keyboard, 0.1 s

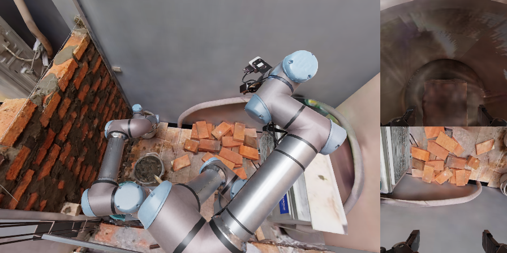R 262 571 486, 0 87 50, -100 1 -3, 88. L -454 1505 844, 0 100 -1, -55 -1 -84, 88. Camera 1615, -1 87 49, 100 1 0

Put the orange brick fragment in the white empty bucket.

-
